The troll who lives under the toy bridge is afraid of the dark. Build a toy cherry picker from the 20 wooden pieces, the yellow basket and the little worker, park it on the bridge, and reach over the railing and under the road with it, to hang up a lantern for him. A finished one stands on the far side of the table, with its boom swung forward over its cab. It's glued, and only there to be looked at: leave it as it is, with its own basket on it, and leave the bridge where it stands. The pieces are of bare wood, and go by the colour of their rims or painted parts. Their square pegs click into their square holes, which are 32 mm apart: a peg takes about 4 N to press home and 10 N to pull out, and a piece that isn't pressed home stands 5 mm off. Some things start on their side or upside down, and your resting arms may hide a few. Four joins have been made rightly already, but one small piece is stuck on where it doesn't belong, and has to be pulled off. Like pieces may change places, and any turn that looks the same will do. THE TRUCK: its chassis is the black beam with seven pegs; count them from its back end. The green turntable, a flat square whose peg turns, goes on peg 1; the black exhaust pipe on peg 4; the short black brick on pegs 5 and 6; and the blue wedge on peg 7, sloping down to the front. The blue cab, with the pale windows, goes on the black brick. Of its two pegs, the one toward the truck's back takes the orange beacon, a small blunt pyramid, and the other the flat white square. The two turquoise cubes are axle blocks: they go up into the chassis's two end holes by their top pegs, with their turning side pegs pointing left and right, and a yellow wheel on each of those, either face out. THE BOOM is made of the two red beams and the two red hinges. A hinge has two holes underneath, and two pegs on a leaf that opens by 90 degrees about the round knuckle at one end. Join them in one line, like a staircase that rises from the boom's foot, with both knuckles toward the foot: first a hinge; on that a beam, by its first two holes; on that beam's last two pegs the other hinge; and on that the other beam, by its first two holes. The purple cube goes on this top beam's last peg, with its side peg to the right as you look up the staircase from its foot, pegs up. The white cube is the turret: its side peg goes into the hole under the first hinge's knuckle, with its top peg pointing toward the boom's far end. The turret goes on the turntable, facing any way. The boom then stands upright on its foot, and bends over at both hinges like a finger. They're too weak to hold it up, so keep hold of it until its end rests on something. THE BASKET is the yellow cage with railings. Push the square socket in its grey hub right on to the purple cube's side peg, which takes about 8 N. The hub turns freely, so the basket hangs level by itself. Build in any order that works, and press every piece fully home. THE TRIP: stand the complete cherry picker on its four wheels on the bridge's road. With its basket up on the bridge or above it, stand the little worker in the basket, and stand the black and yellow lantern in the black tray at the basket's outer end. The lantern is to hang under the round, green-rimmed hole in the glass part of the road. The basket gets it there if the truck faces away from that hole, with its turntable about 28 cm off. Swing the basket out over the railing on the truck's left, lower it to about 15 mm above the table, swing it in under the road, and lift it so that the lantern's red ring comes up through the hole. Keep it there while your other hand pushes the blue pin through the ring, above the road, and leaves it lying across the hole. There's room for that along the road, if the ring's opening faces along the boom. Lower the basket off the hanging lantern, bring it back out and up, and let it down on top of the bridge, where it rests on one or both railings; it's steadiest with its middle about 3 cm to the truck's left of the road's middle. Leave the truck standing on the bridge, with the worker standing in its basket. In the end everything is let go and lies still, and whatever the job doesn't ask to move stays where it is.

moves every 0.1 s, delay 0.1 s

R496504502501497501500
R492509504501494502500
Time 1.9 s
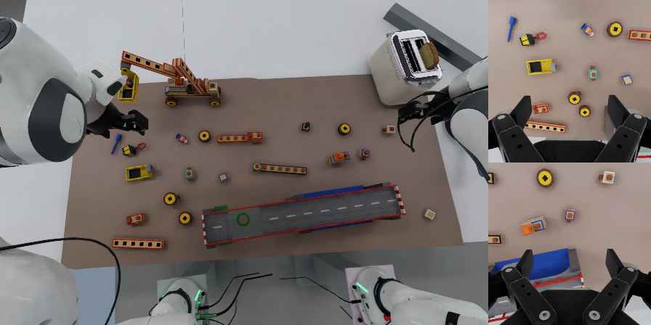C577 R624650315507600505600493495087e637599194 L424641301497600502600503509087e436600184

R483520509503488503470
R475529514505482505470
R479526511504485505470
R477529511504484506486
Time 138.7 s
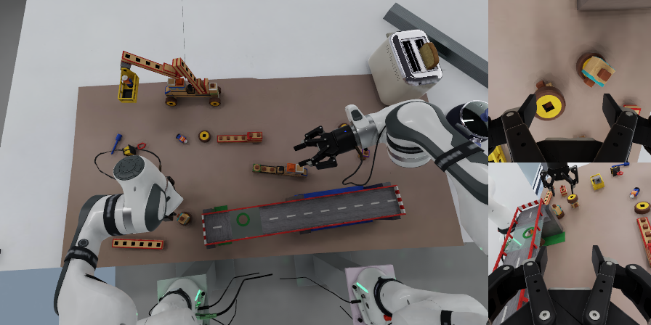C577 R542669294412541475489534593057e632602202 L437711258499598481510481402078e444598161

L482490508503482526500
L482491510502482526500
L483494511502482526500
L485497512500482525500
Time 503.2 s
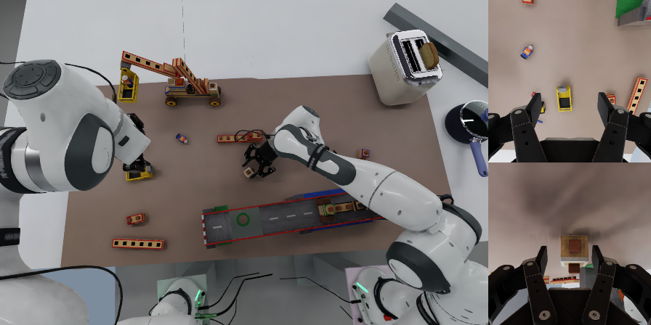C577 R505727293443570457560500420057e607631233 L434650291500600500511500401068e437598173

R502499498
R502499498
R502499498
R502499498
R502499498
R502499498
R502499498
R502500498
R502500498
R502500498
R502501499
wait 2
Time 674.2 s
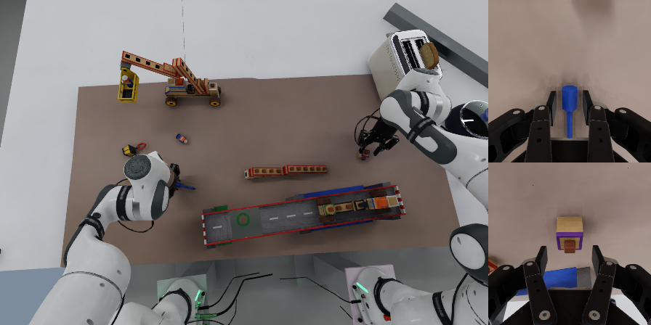C577 R629722311491587452598500481057e640620232 L433729280500600500523500597034e433599179

R500512501
R500511500
R500510500
R500508501
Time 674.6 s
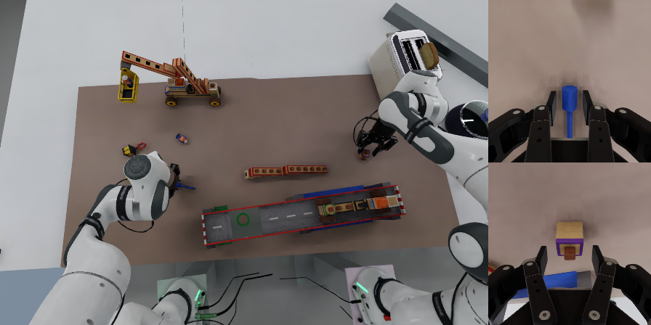C577 R629724311491587452598500480057e640620232 L433729280500600500523500597034e433599179

R500507501
R500506501
R500506501
R500506501
R500506501
R500505501
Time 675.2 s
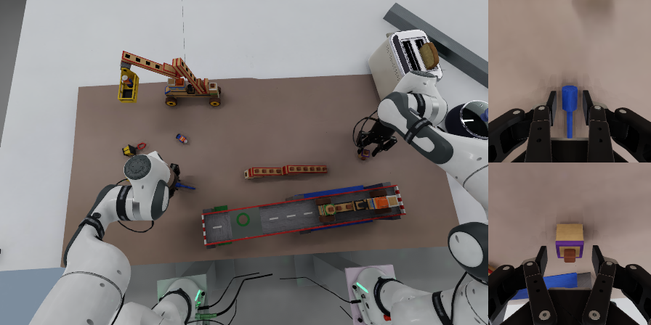C577 R629725311491587452598500480057e640620233 L433729280500600500523500597034e433599179

R500504501
hold
hold
R500498501
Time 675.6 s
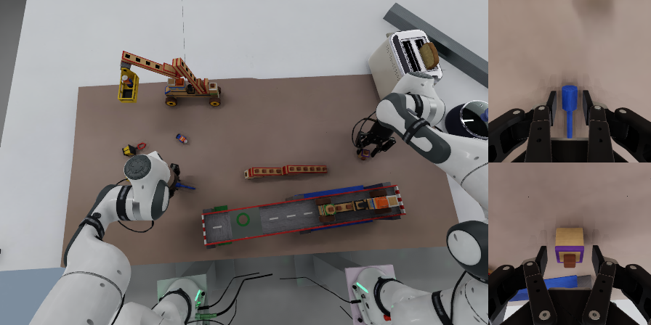C577 R629726311491587451598500480057e640621233 L433729280500600500523500597034e433599179

R500498501
R500498501
R500498501
R500498501
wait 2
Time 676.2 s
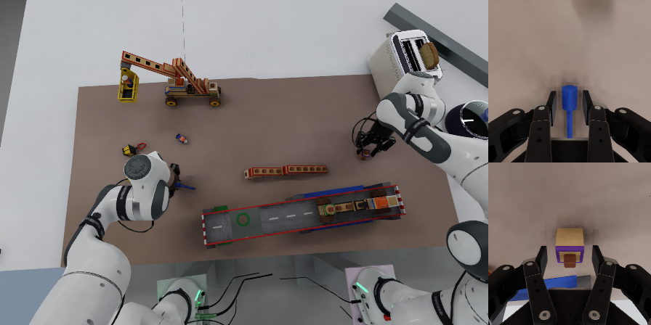C577 R629726311491587452598500481057e640621233 L433729280500600500523500597034e433599179

hold
hold
R500499499499500500460
R500499499499500500460
R500499499499500500460
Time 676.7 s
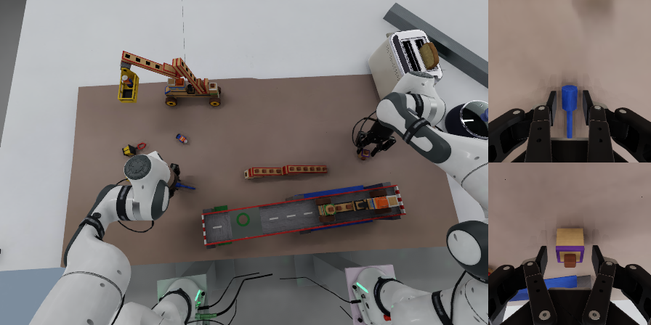C577 R629726311491587452598500481049e640621233 L433729280500600500523500597034e433599179

R500500499499500500460
R500500499499500500468
R500500499500500500468
R500500500500500500468
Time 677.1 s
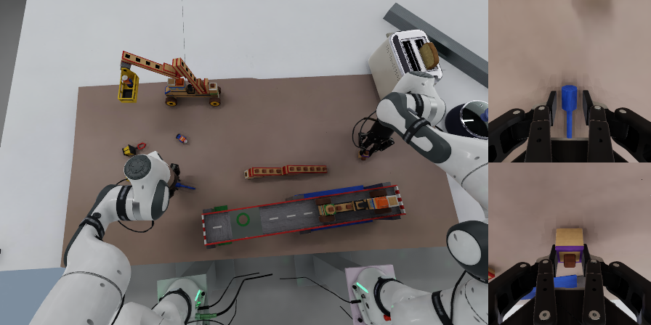C577 R629726311491587451598500481031e640621233 L433729280500600500523500597034e433599179

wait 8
R500495500 L500494500
R499489500 L500488500
R490477496500498503490 L503475500500499502500
R481466491500496505490 L506462500500498503500
R463458484501493509490 L515452501500494509523
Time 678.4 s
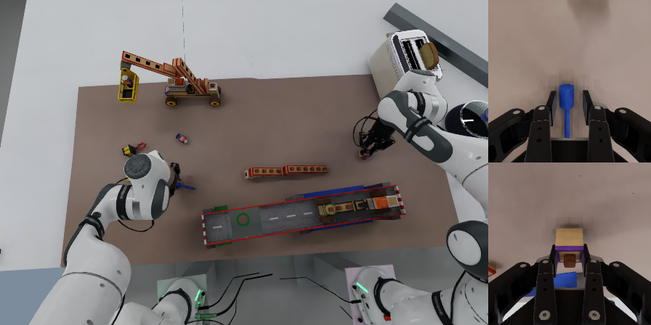C577 R628723311491587451598501482031e639621233 L434727281500600500523500597034e433599179

R449453477501492513490 L521446501501492514523
R447456474502492513490 L523449501502491517522
R451462473502492512490 L522456501502491518508
R457469472501493512490 L518462502501490519500
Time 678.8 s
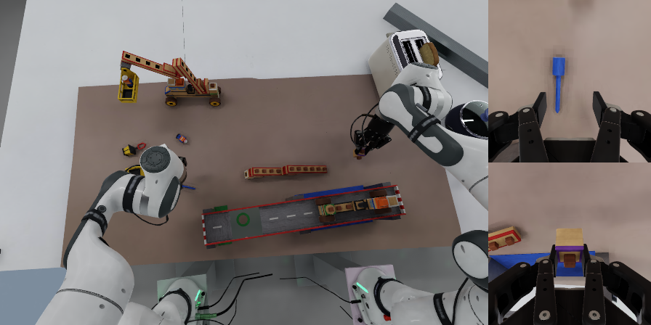C577 R615711308485586451599512490031e638617229 L443715282490600501517501599057e434598175

R470480475500495509490 L508473501501492515500
R470483475500495509490 L508473503501492516500
R467484475500495510490 L509473506501492517500
R461481473501494511490 L514471508502491519500
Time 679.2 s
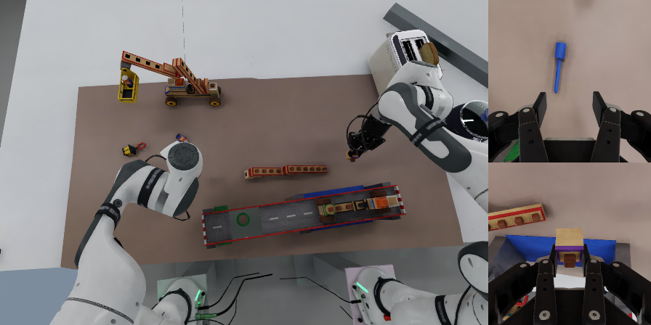C577 R606704305481585450598520497031e637614225 L450708282480598500510502599057e435598174

R470485476501496508490 L510477509502493516500
R470492475501496508490 L513476512502492518500
R469498474501496508490 L515473514502490521500
R474502478501497507490 L511475513502491519500
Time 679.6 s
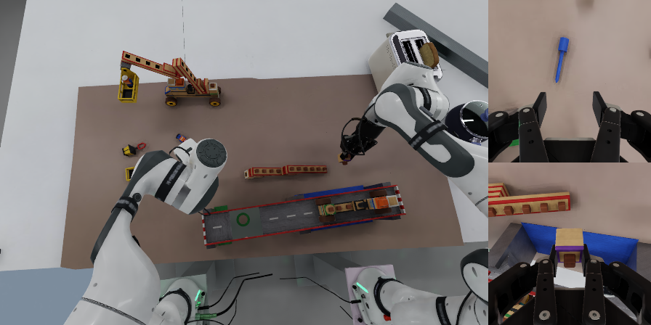C577 R595700300476583449595530503031e636612223 L457701282468595499503502600057e439598176

R481516483501498505490 L510477514502492517500
R487524487501499504490 L505481514502493515500
R492525489501500503490 L498484512502494513500
R493525491 L494486511503496511500
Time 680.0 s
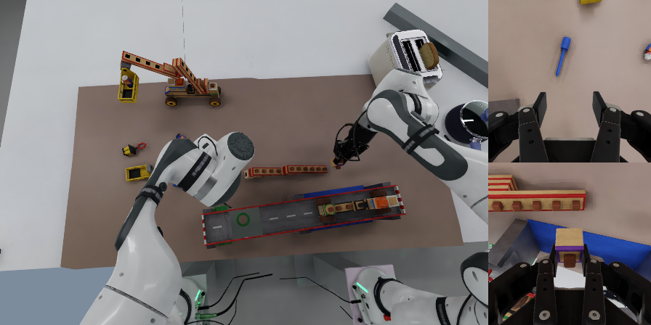C577 R590704297475581448594534507031e635612222 L463697284458590496496503600057e444600182

R494524493 L491488509503497509500
R493522495 L489489507503498508500
R493520496 L489489505503498507500
R493517496 L489489505503498507500
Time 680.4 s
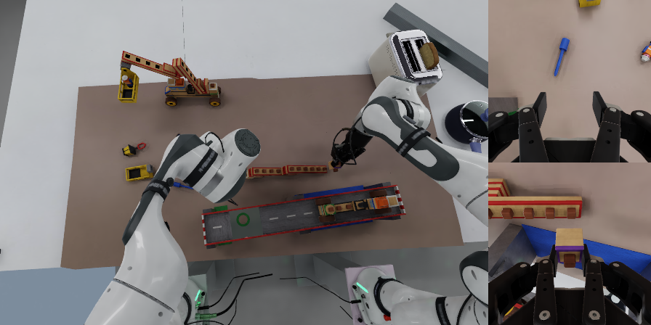C577 R590709296475581447594534507031e635612223 L464697285455589496495503600057e446600184

R494514496 L489489505503498507500
R494513496 L492491504502498506500
R494513496 L495494503501499504500
R494514496 L498498502
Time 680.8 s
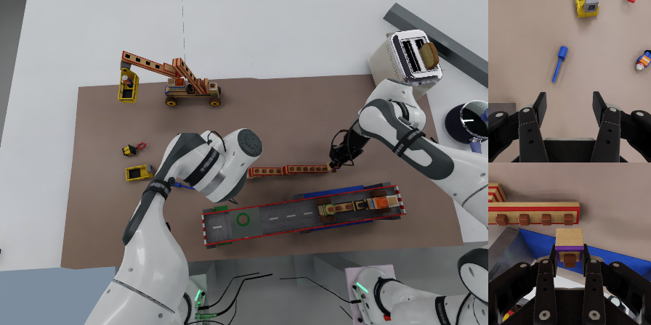C577 R590713296474581447594534507031e635613224 L462694286451587497494500600057e446600184

R494513496 L499500502
R494510496 L499502501
R494507497
R494505497
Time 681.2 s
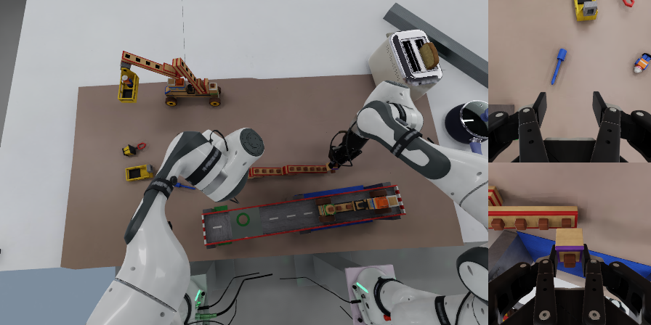C577 R590715296474581447594534507031e634613224 L461694286450586497493500600057e446600184

R494504497
R495504496
R497502496
R499500497
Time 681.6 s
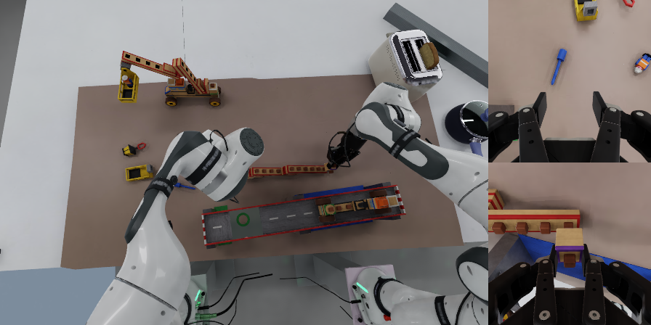C577 R589716296473581448593535507031e634613224 L461694286450586497493500600057e447600184

R500498498
R501497499
R501496499
R501497499
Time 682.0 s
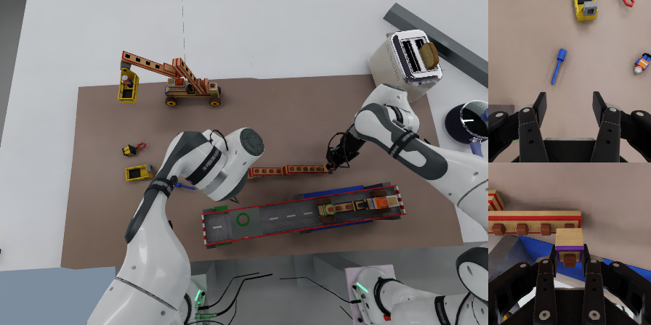C577 R588717295473581448593535506031e634613224 L461694286450586497493500600057e447600184

R501497499
R501499499
hold
hold
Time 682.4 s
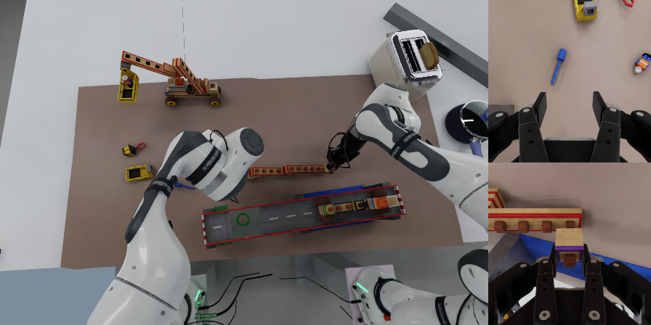C577 R588716295473581448593535507031e634613224 L461694286450586497493500600057e447600184

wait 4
R501501502
R500503501
R499505501
R499505501
R499505501
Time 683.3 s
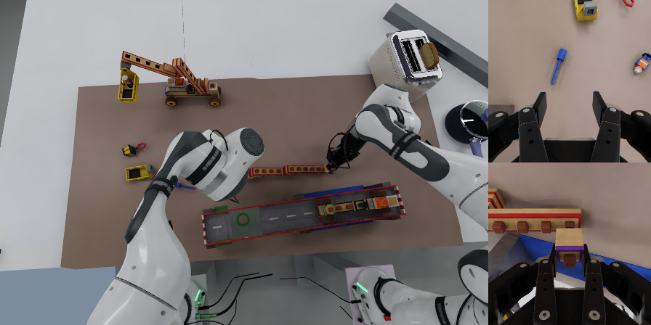C577 R588717295473581449593535506031e634613223 L461694286450586497493500600057e447600184

R499504501
R499503501
R499503501
R499502502
R499502502
R499502502
R499501502
